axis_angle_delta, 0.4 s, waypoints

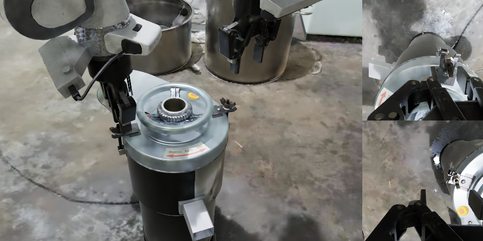R 459 -175 54, 2 0 -100, -53 85 -1, 60. L 393 75 -19, 0 -3 -100, 92 40 -1, 33. Camera -130 -3 428, 75 -5 -66, -8 -100 -1

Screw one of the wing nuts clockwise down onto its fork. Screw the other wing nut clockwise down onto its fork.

right position: 0.0 -0.1 0.0; rotation: 0.22 -0.71 -0.67 0.3; gripper: 6.0
left position: 0.0 1.1 1.9; rotation: 0.04 0.02 1.00 43.0; gripper: 4.4
